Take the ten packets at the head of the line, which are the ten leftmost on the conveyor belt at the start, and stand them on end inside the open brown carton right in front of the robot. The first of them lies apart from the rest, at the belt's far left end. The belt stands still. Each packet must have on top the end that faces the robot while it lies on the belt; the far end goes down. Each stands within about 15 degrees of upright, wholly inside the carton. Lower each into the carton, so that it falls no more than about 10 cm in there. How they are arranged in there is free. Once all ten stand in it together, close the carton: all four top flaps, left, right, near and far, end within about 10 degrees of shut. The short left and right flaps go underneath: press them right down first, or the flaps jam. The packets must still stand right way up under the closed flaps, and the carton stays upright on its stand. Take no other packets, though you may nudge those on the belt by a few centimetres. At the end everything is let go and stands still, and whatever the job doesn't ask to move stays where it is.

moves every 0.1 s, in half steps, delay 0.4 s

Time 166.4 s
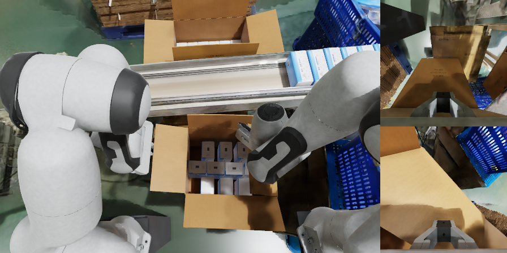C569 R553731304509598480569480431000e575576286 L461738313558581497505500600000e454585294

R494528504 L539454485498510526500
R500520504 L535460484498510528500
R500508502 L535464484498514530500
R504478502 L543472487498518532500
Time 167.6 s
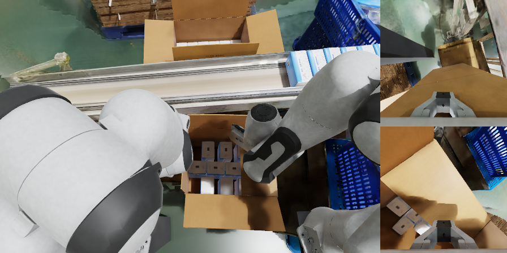C569 R551728305509598481574481435000e577574284 L485717305503599490532509594000e467568262

R513448519498488504500 L548524499497530512500
R515448521498486504500 L544532501496532506500
R515448517498486504500 L544538501494532502500
R511450523498488504500 L542546501494528500500
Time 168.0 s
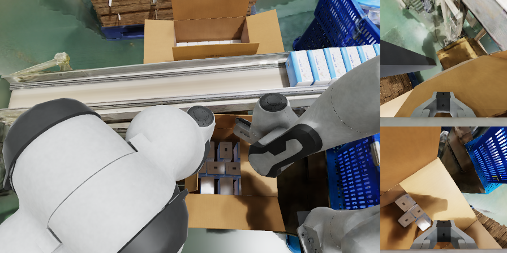C569 R554718308508598482579483441000e584567276 L495718304488599490549515586000e473570259

R508452531500488506500 L538548501494526498500
R501464540498482506500 L534552502494520498500
R499472548497478508500 L530554502496516498500
R492486556497476508500 L522548501498510500500
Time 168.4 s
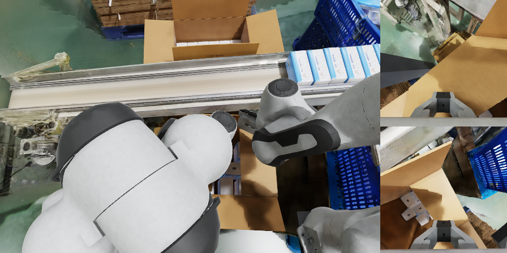C569 R556707313507598482585485449000e589562266 L504725304482598491567519572000e483576260

R488496557497476508500 L516538499
R482510555497476508500 L510528501
R482512557497476508500 L508524503
R484510553498478506500 L502518500
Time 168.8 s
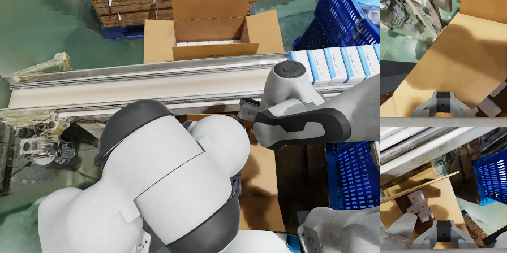C569 R557699323504598483593490464000e591561264 L511737304481598490577521561000e491585265

R487508543498482506500 L502508500
R488506533500486504500
R495506518500492502500
R495506516500494502500
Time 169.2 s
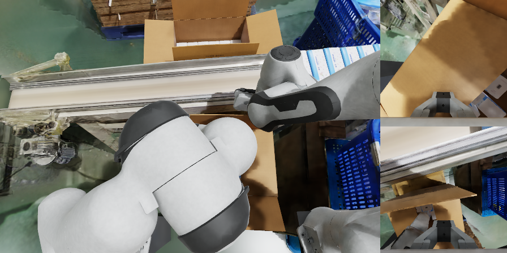C569 R553700334502598483598495481000e590564271 L512742304481598490577521561000e494589266

R495506518498492502500
R495506522498492504500
R495506518498494502500
R495504514500494502500
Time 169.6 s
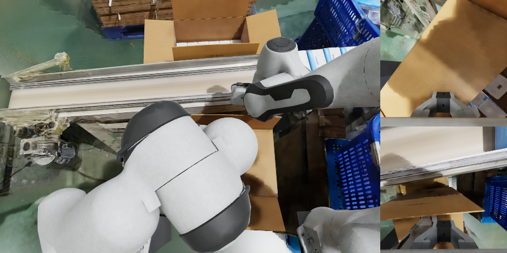C569 R552701338501599483599497488000e589566276 L513742304481598490577521561000e495590266

R493504514500494502500
R493504514498494502500
R497504510
R498502504
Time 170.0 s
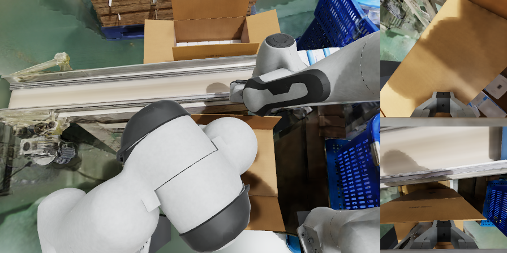C569 R551702342500598483600499493000e589567278 L513742304481598490577521561000e495590267

hold
hold
hold
hold
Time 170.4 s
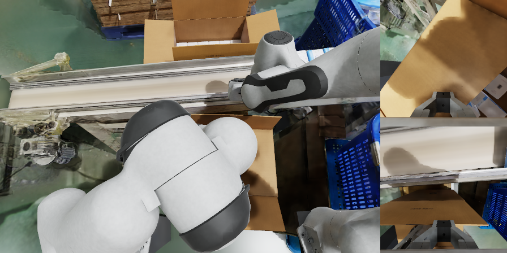C569 R550702344500598482600500496000e589568280 L513742304481598490577521561000e494589266

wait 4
L497476492
L495452484
L492438471500502500500
L490444465
L489464457504508500500
L491470451506516498500
R500520498 L494476445508518497500
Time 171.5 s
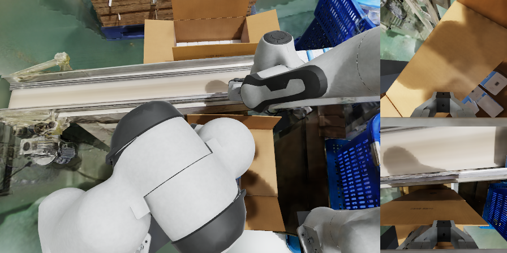C569 R550702344500598482600499496000e589568280 L512736301482598490577521560000e492585264

R498540494 L492478445508516497500
R498554494 L493478447508516497500
R498550494 L494478445508518497500
R498544494 L494478445506518496500
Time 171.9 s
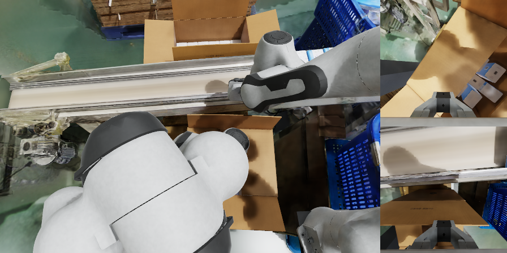C569 R550702344500598482600499496000e589569281 L511728292482598493582519554000e486577256

R497546492 L494478445506516496500
R496532472 L493478447508516497500
R497512452 L496478444508516497500
R498500440 L498482442506516496500
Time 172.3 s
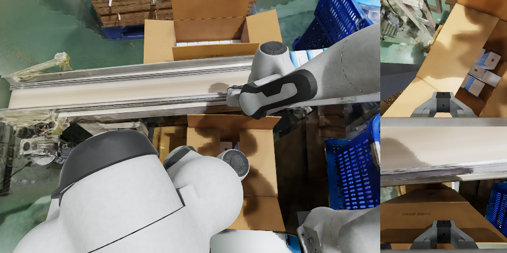C569 R550712342500598481600500496000e587572287 L510723280485599499589514544000e482572248

R498506440 L502482446506516496500
R498520444 L508486446506516496500
R498524446 L514490445508516497500
R497530450 L524496447508516495500
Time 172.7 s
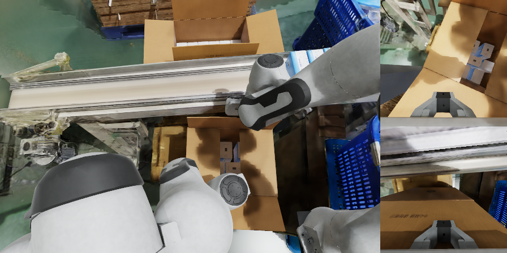C569 R549718334500598481600499497000e585574289 L510719267488599506594510531000e476568239

R497536454 L527500450508516495500
R499542460 L533508454506516496500
R498546464 L537510458506518496500
R498548470 L543512459506516496500
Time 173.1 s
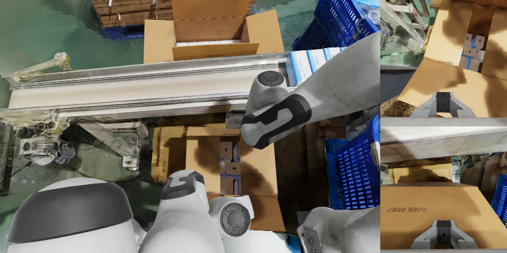C569 R549722324500598481600499497000e584574288 L512716257491599511598507521000e473566232

R498550474 L539512457506516496500
R499540482 L539518459506516496500
R501528490 L539522462508516497500
R500520496 L527542482506510496500
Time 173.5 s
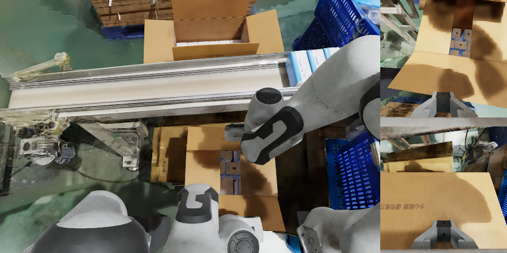C569 R548732315500598481600499496000e580579293 L520718246496599516600503507000e476569223

R500522496 L516556493
R498516496 L505564510
R498506500 L505560514
R506472502 L504518524
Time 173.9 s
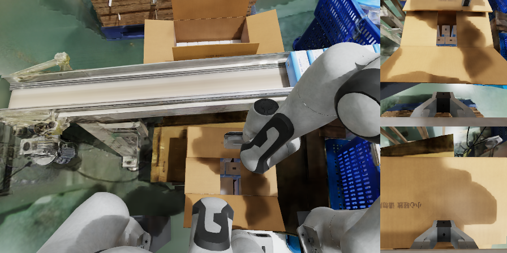C569 R548738312500598481600499496000e576584297 L527721239500598520600501497000e480573217

R516448505 L503482538
R524432504 L503454548498500500500
R526438502 L499456552
R532450500500498500540 L499464552496500504500
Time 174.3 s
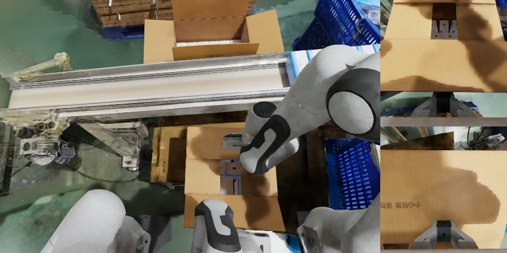C569 R548740312500598482600499496000e577584297 L528733242500598521600501496000e490581216

R538452501500498500540 L499464548491500507500
R544454503500500500540 L501464548487500507500
R546458503500500502540 L503466552487500507500
R548460501500500502534 L503476552487500507500
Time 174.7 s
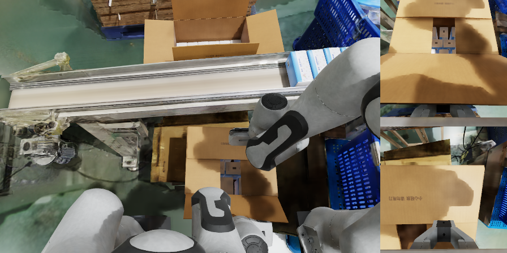C569 R554728314500598482600499497008e583575289 L529725252500598519600501497000e486576224

R548460501500500500522 L503484552485500507500
R546458501 L504490554486500505500e488496559
R544460501 L502496556486500505500
R548462501 L502504556485500507500
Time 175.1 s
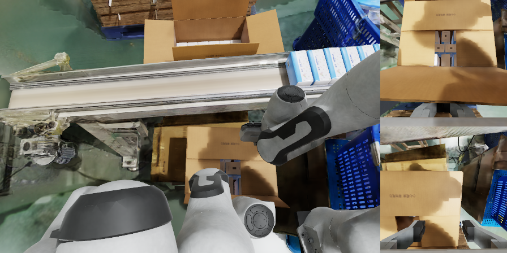C569 R562720315500598482600500497065e590569282 L529718261495599512600505497000e481571235

R548462501 L504512554485500507500
R546460501 L505526550488500505500
R546460501 L505530550490500503500
R548460501 L503536548494500504500
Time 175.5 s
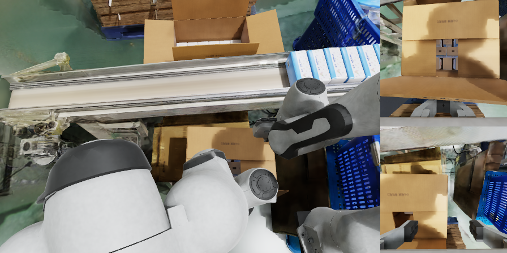C569 R573712316500598482600499497077e595563270 L529716275490599500599510496000e480571247

R550462503 L505540546
R548462503 L505548540
R548462501 L504550536
R528476498 L503530520
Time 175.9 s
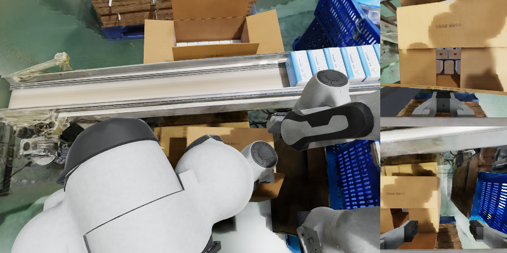C569 R581705317500598482600499497077e596560261 L529721284487599493599513496000e483574254

R524480498 L503526514
R524482500 L503524512
R532476502 L501534516
R522482499 L501526512
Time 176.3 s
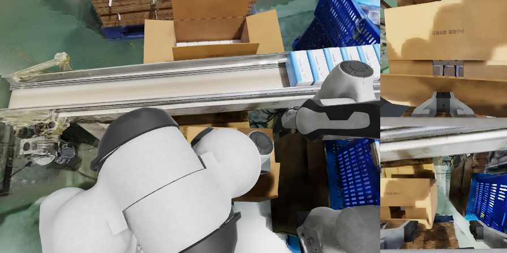C569 R591697318500598482600500497077e598558251 L530730292486599493599514496000e489581260

R506494498 L504518506
L502514506
L500518506
L500518506
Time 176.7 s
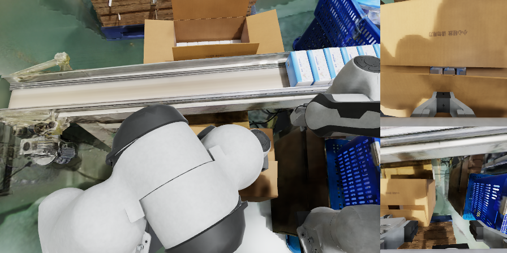C569 R596693318500598482600500497077e598558246 L530735295486599493599514496000e493586263

L502516504
L502518504
L502516504
L500508502
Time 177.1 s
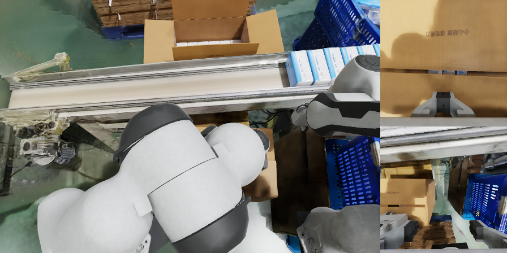C569 R596693318500598482600500497077e598558246 L530737296486599492599514496000e494588264

hold
hold
hold
hold
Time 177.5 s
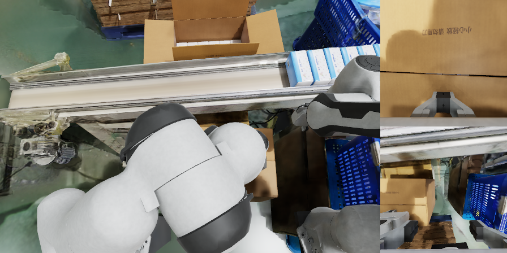C569 R596693318500598482600499497077e598558245 L530740297486599493599514496000e495590265

hold
L490458501
L480416505
L462392524500500502540
L453406539500500502540
L446428553500500502540
L446430553500500502540
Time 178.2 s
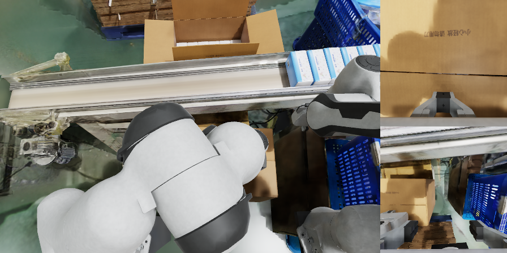C569 R596693318500598482600499497077e598558245 L529736297487599493599513496000e493587265

L446424555500500502532
L446424555500500502519
L444428554
L444428554
